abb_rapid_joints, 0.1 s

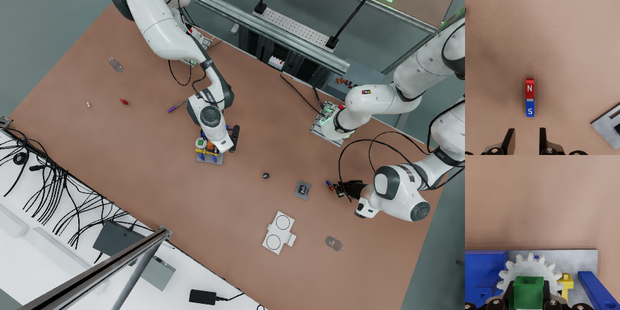R joints 33 39 23 -90 -18 127 -48, 435 24 100, 0 2 -100, 94 34 0, 29. L joints 29 -5 -3 -156 -13 136 -19, 306 652 84, -14 -21 -97, 82 -57 0, 27. Camera 594 201 971, -16 -10 -98, -51 86 -1
T_ROB_R: MoveAbsJ [33.5,39.0,22.6,-89.8,-18.0,126.8,-48.0], vmax, fine, tool0;
T_ROB_R: g_MoveTo 28.7;
T_ROB_L: MoveAbsJ [29.5,-4.7,-2.7,-156.1,-12.5,135.8,-19.3], vmax, fine, tool0;
T_ROB_L: g_MoveTo 26.8;

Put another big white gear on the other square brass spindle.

T_ROB_R: MoveAbsJ [33.2,39.1,22.7,-90.5,-18.1,128.5,-48.1], vmax, fine, tool0;
T_ROB_R: g_MoveTo 0.0;
